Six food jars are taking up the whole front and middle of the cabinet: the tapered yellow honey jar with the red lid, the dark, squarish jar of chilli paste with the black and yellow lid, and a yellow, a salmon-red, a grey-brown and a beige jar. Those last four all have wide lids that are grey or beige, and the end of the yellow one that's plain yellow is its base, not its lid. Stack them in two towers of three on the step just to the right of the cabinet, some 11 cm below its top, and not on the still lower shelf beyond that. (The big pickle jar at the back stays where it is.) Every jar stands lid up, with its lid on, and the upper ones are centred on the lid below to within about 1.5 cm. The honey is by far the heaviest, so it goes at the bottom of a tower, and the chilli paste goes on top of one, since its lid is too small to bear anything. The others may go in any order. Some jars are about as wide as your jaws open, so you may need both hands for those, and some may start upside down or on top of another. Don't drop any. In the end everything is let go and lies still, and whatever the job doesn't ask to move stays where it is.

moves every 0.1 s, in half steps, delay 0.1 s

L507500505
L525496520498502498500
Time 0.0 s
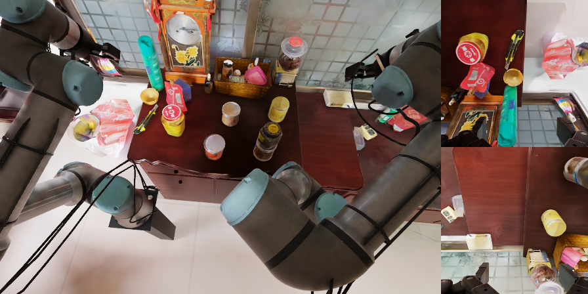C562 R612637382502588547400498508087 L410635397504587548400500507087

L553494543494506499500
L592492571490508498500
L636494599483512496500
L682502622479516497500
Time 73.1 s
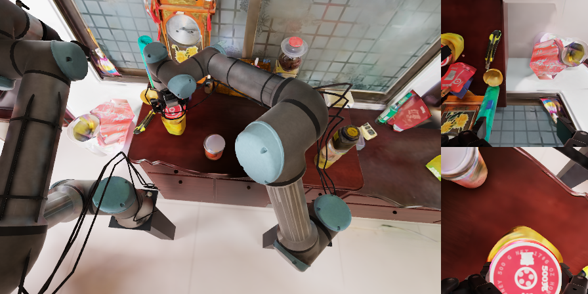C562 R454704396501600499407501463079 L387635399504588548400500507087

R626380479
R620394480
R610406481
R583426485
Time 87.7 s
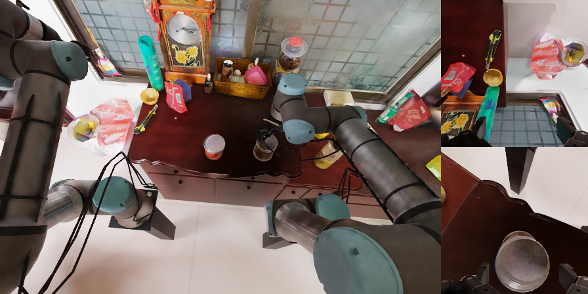C562 R554703365500600500413500451087 L387635399504588548400500507087

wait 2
R503510495
R506520489
R509530482
R511534480
R513538478
R513538476
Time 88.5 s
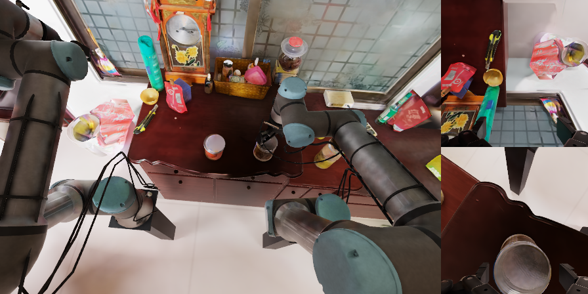C562 R555706363500600500412500452087 L387635399504588548400500507087

R513536478
R508538487
R503540495
R500540502
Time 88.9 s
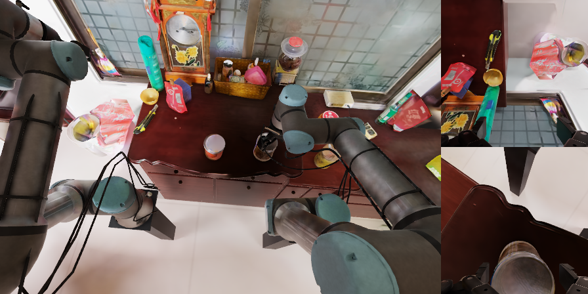C562 R556711361500600500412500452087 L387635399504588548400500507087

R497540507
R497536507
R497532507
R495528507
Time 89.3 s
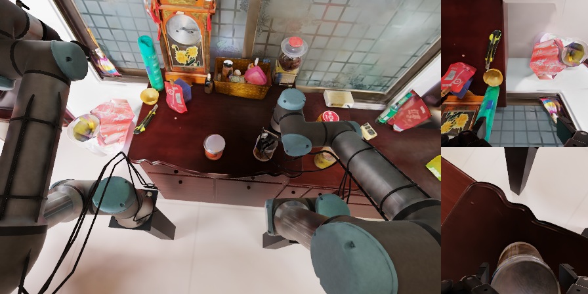C562 R556715361500600500412500452087 L387635399504588548400500507087

R497522505
R497518505
R498512502500500500493
R498508500500500500493
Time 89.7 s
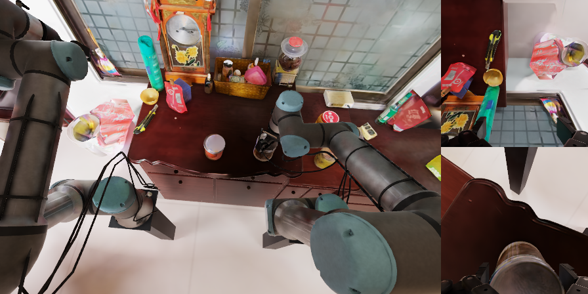C562 R556718362500600500412500452087 L387635399504588548400500507087

R498504500500498500487
R498500500500498500487
R500500500500498500460
R500500500500500500460
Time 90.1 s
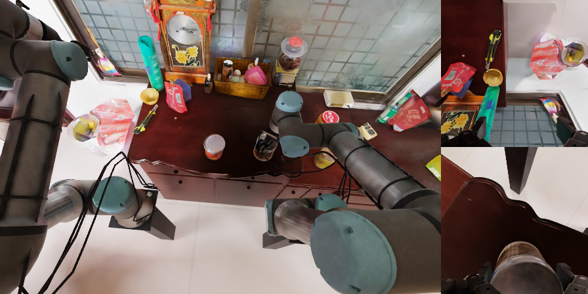C562 R556719362500600500413500451082 L387635399504588548400500507087

R500488500500500500460
R500478500
R500468500
R500460502
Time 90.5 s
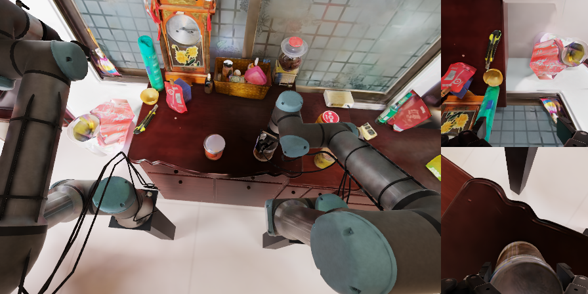C562 R556718362500600500413500451082 L387635399504588548400500507087

R500460502
R500460502
R500470502
R500478502
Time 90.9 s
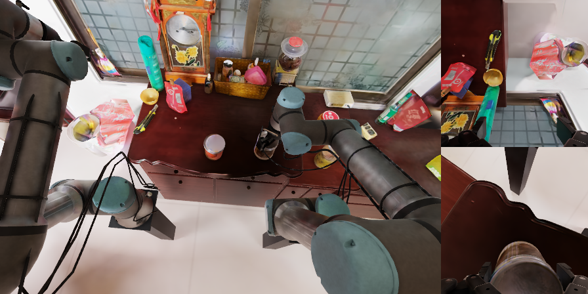C562 R556714362500600500413500451082 L387635399504588548400500507087

R500486500
R500492500
R500494502
R500496502
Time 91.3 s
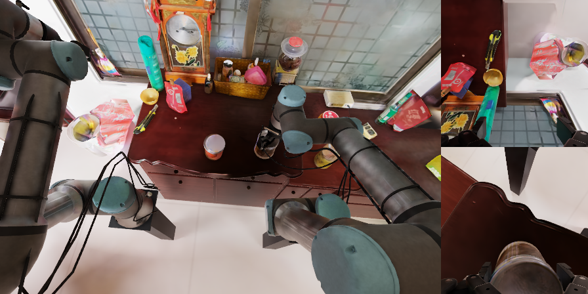C562 R556712362500600500413500451082 L387635399504588548400500507087

hold
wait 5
R510498515500504500490
R543490556500514500490
R596480615500528500490
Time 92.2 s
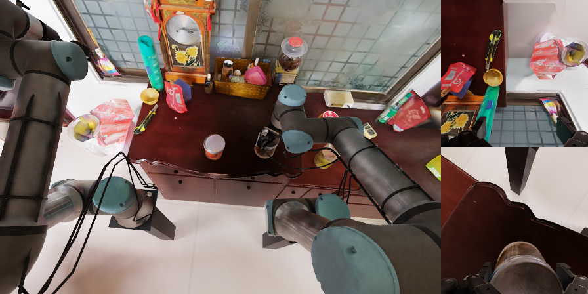C562 R556711362500600500412500452082 L387635399504588548400500507087

R665472671500544500490
R650476651500540500490
R712476674500550500490
R669484626500538500490
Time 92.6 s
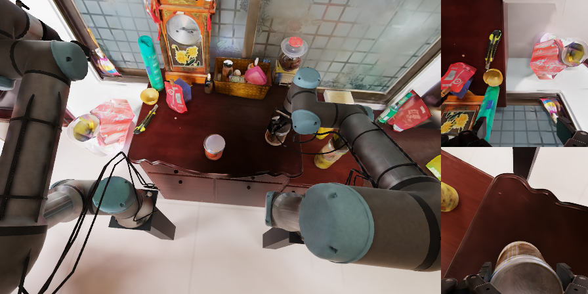C562 R573708381500600500406500467082 L387635399504588548400500507087

R734486641500548500490
R685492602500536500490
R747496606500544500490
R692500576500534500490
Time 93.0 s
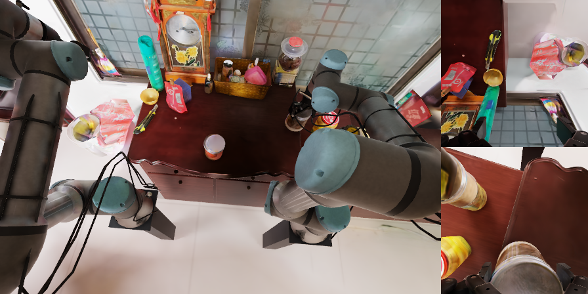C562 R597706396500600500401500484082 L387635399504588548400500507087

R735504572500540500490
R745508556500540500490
R696508539500532500490
R666510526500526500490
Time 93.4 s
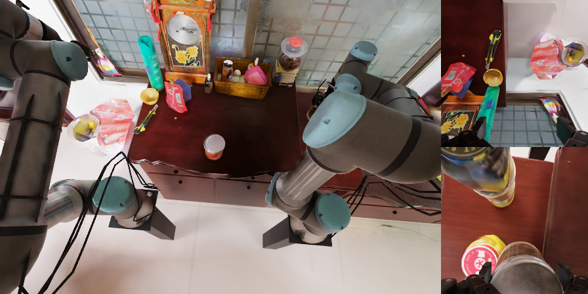C562 R621706404500600500400500499082 L387635399504588548400500507087

R605508514500516500490
R564506507500508500490
R535504503
R516502502
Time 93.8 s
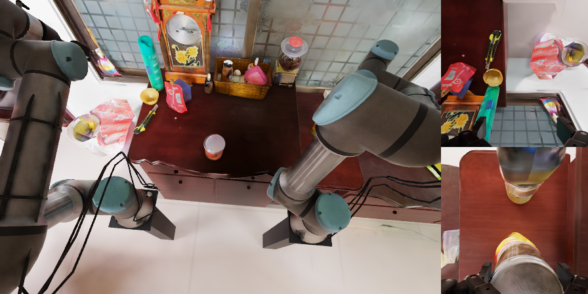C562 R636707406500600500400500507082 L387635399504588548400500507087

R508502501
R502502502
hold
hold
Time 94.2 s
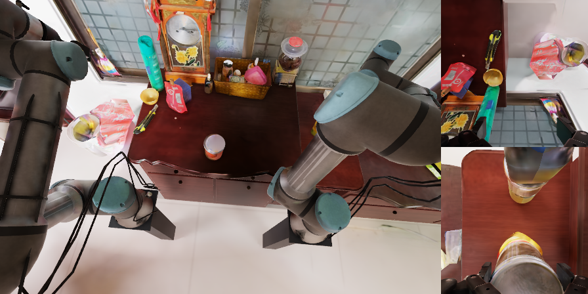C562 R638707407500600500400500507082 L387635399504588548400500507087

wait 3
R500502500
R500504500
R500506500
R498508498
R498510498
R498510498
R500510498
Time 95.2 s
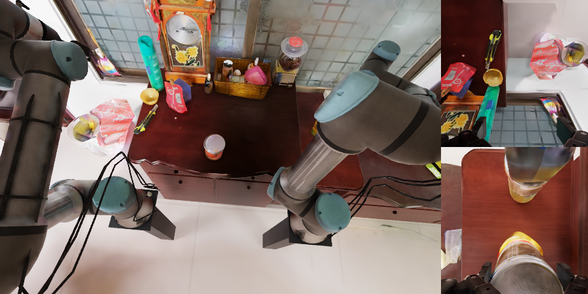C562 R638708407500600500400500507082 L387635399504588548400500507087

R500510498
R500510498
R500510498
R500510498
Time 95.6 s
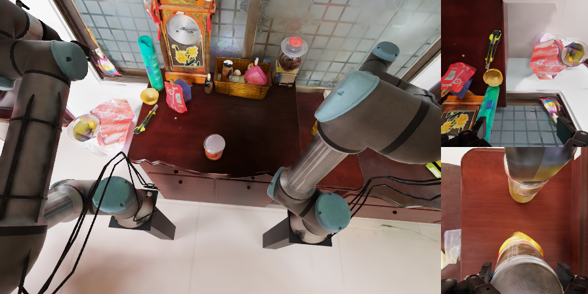C562 R638709407500600500400500507082 L387635399504588548400500507087

R500510498
R500510498
R500510498
R500510498
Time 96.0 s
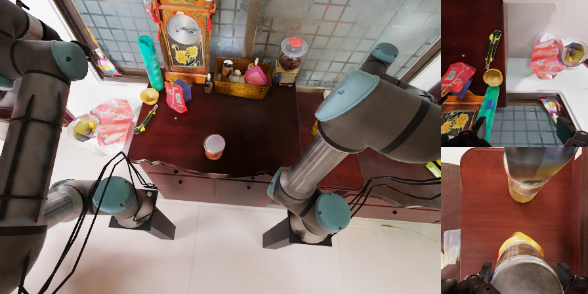C562 R638710407500600500400500507082 L387635399504588548400500507087

R500510500
R500500500
hold
hold
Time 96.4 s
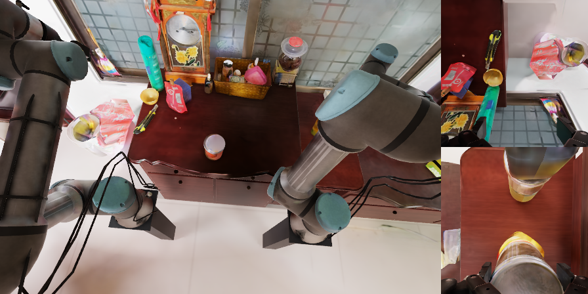C562 R638710407500600500400500507082 L387635399504588548400500507087

R500496498
R500496498
R500496498500500500514
R500496498500500500505
R500496500500500500505
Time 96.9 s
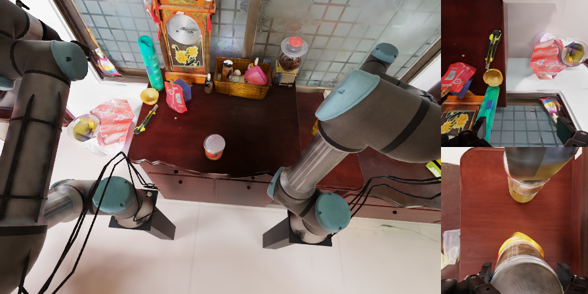C562 R638710407500600500400500507082 L387635399504588548400500507087

R500496500502500500505
R500472500502500500505
R500450500
R500406500
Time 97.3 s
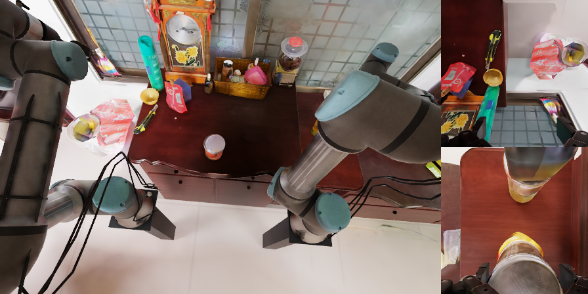C562 R638708407500600501400500507087 L387635399504588548400500507087

R502370500
R502380500
R500402500
R500436498
